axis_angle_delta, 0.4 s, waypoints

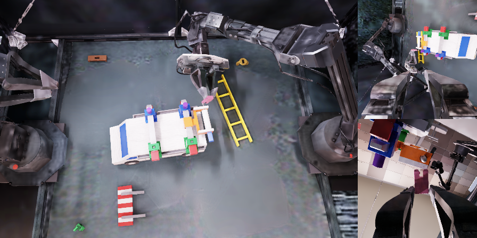R 110 -69 177, -98 -5 -20, 13 -91 -40, 18. L 6 233 439, 0 -72 -69, -13 68 -72, 22. Camera -188 29 822, 34 -2 -94, -3 -100 1

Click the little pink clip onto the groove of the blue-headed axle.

right position: -0.1 -0.3 0.0; rotation: 0.83 0.49 -0.28 0.4; gripper: 0.0
left position: 0.0 0.0 0.0; rotation: -0.92 0.05 0.39 0.1; gripper: 2.2
